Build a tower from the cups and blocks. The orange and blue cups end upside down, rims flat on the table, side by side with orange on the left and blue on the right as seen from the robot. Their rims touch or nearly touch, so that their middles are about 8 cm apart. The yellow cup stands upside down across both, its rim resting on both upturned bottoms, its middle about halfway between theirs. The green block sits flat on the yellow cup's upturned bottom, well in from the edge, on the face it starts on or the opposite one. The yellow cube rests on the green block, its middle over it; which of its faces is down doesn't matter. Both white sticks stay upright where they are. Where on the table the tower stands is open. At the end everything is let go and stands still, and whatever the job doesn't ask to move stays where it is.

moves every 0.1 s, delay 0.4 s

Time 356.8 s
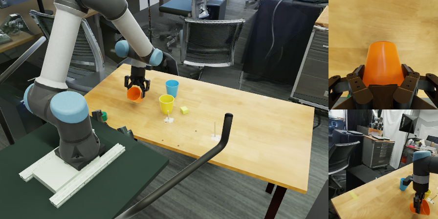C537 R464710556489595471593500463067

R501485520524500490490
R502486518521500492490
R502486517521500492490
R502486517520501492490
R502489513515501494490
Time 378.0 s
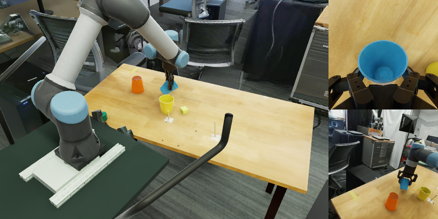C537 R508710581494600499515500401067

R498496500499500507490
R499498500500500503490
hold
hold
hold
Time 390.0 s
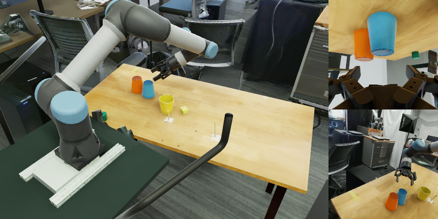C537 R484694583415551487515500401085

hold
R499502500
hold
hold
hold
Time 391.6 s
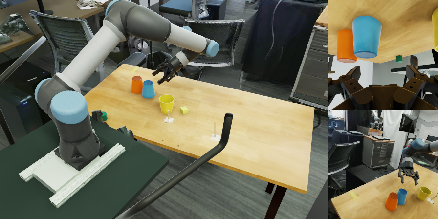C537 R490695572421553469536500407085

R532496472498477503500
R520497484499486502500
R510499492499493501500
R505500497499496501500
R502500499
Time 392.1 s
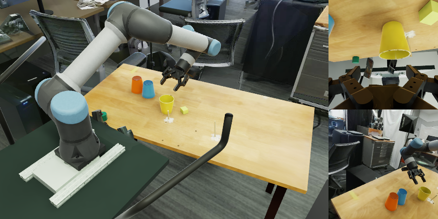C537 R506695553444553436575500433085

hold
hold
hold
hold
hold
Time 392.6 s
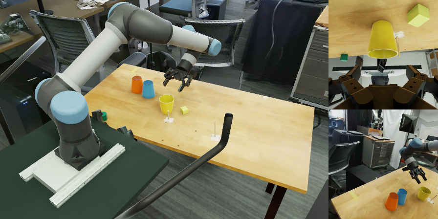C537 R510694550449551431580500440085

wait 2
R499503499
R499506499
R498511498
R498516497
R497520496
R496522495
R496522494
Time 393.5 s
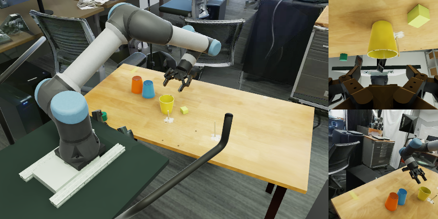C537 R510695550449551431581500441085

R496523494
R495523493
R495523492
R495522491
R495522491
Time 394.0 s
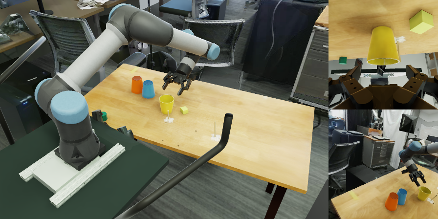C537 R509700549449551431581500441085

R495521490
R494521489
R493520488
R493519487
R493517487
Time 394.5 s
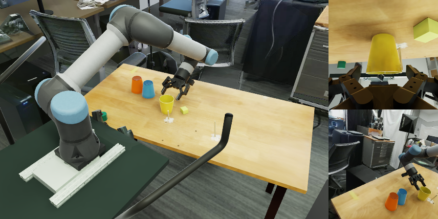C537 R507707547449551431581500441085

R493514487
R495510490500501500460
R497506492501501500460
R499503494501501499460
R500500496
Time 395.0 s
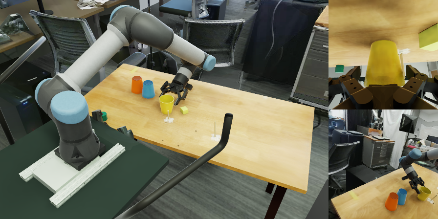C537 R505712544449551430581500441085

R501499498501500499460
R502498498500500499460
R501496500504500497460
R501493502507500495460
R500491506514500490490
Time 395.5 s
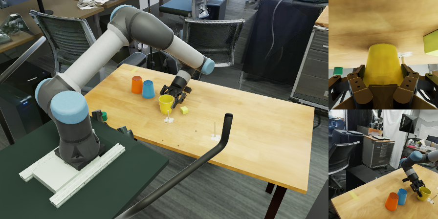C537 R503715542449551431581500441066

R500488509519501486490
R500487512523501482490
R499486514526501480490
R500487513527500479490
R500489513528500479490
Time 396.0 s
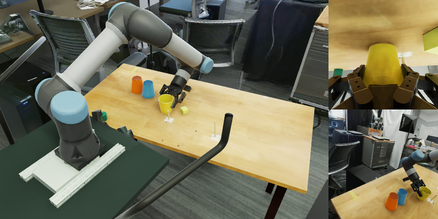C537 R503714543451556433581500441066

R500489513529500479490
R499488514529500478490
R499487514529500478490
R499487515529500478490
R499486515528500478490
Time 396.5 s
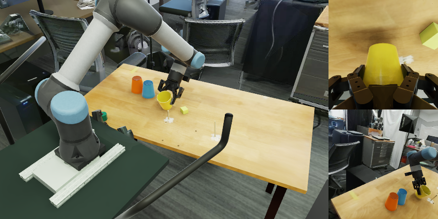C537 R503712546464580452580500440066

R499486515528500479490
R499486515528500479490
R499486515529500479490
R500487514526501481490
R500487512523501483490
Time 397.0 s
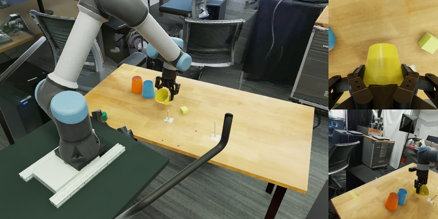C537 R502709551484596478581500441066

R500489508517501487490
R501491505511500491490
R501494502506500495490
R502495500503500497490
R502496499
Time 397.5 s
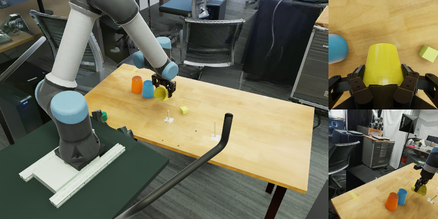C537 R501707556504600505580500441066

R502497499
R502497499
R501498499
hold
hold
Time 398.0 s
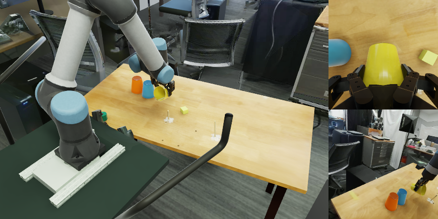C537 R501706557509599512581500441066

hold
hold
hold
R500507501502500499490
R500512501504500497490
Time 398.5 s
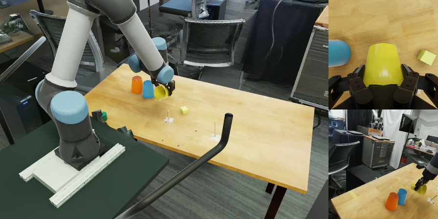C537 R502705557510599513580500441066

R501518502507500496490
R501523501508500495490
R500525501509500494490
R500525501508500494490
R500523501509500493490
R500522501511500492490
R500518500509500493519
R500514500508500495519
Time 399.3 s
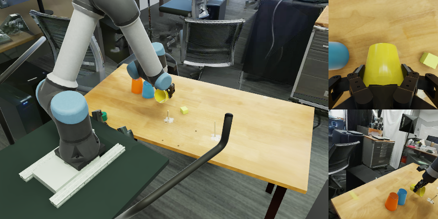C537 R502709557514597519580500440066

R499510499503500498519
R499508499499500501519
R498507498491500507516
R498507498485500512500
R497506498480500515500
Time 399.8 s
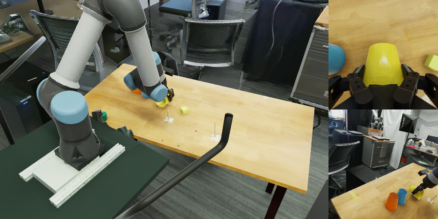C537 R502714558521593529580500440067

R497505498477500517500
R497503499475500518500
R497503499474500519500
R497502499474500519500
R497502498473500520500
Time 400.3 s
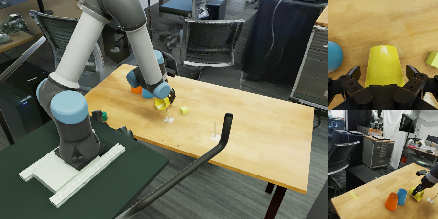C537 R502717557514597519580500440085

R496503498473499520500
R496503498473499520500
R496504498473499520500
R496504498473500520500
R496504498473500520500
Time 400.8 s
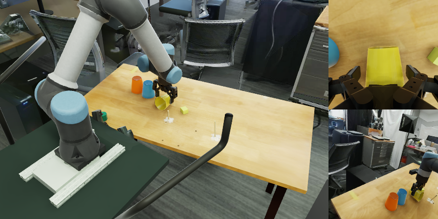C537 R502718556494600493580500440084

R496504498473500520500
R497504498477500517460
R497503499481499515460
R497503499487499510460
R498503500492499506490
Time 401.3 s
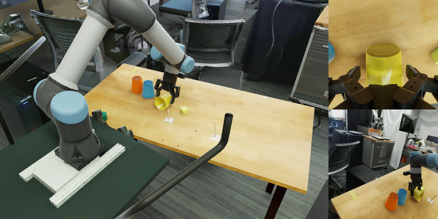C537 R501719555474590466580500440084

R498503500495500503460
R498503500497500502460
R498498501501500499460
R498493501505500496460
R497488503509500493490
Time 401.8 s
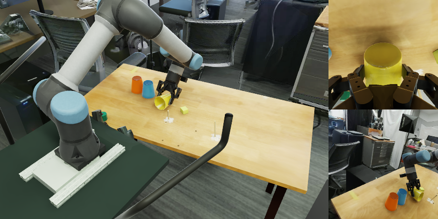C537 R501719555463579451580500440066

R496483504513500491490
R496479506515500489490
R496479506514500489490
R495479508514500489490
R494478509515500489490
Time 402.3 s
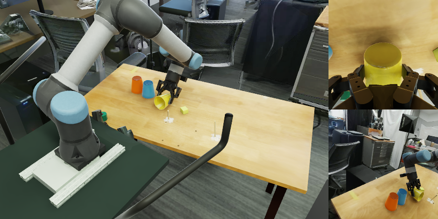C537 R500718555464580452580500440066

R493478510515499489490
R493479510514499489490
R492480511514499489490
R492480512515500489490
R491480513515500489490
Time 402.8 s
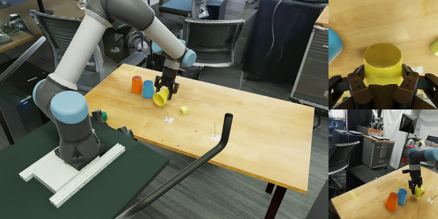C537 R499712557474590465580500440066

R491481512515500489490
R491481513515500489490
R490481514515500489490
R489480514515500489490
R490481514514500489490
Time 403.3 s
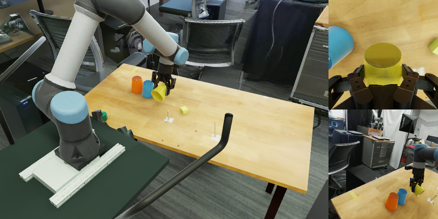C537 R497706560484596478580500440066

R489481514514499489490
R489482514515499489490
R488482515515499489490
R489483514514500489490
R488483515515500489490
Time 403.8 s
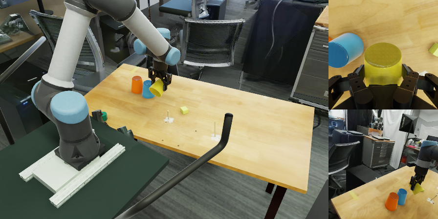C537 R494701563495600493580500440066

R488482515515500489490
R488482516515500489490
R488483515514500490490
R488483515514500489490
R487483515515500489490
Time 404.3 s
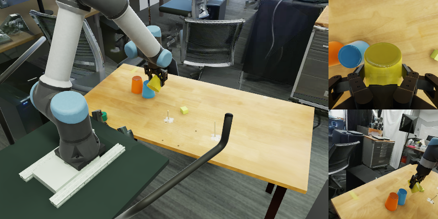C537 R491697567506600507580500440066

R487482516515500489490
R488483515515500489490
R487483515515499489490
R487483515515499489490
R486483516515499489490
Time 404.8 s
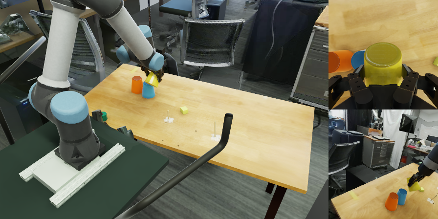C537 R488692572517596522580500440066

R487485515514500490490
R486485515514500490490
R486486515514500489490
R488489512512500491490
R491492508509500494490
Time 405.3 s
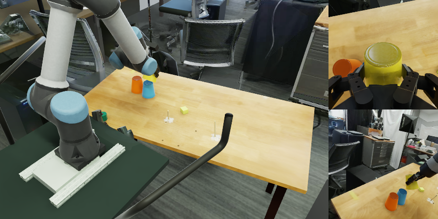C537 R485687576527589536580500440066

R494496505505500496490
R496498502503500498490
R497500501
R498500500
hold
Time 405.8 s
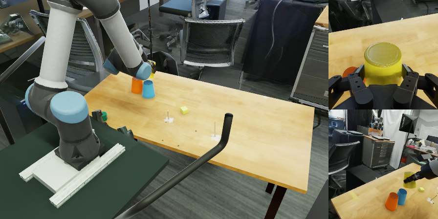C537 R482684580535581547580500440066

hold
hold
hold
R498501502502500499490
R496502505504500497490
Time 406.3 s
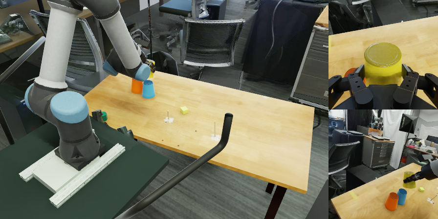C537 R481683581536579549580500440066

R493504509508500494490
R490506512510500492490
R489509514512500491490
R488511514513500490490
R488512514513500490490
R488514514513500490490
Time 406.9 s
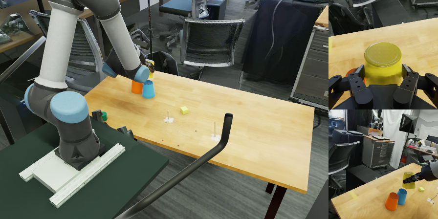C537 R480684582538577551580500440066

R488515513513500491490
R489516513512500491490
R490517512511500492490
R491518511510500493490
R493517509508500494490
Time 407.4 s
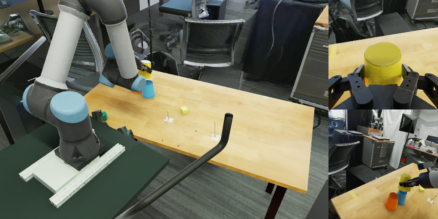C537 R476687586545565561580500440066

R495516507506500495490
R497513505505500497490
R499510504503500498490
R500507503
R501504502
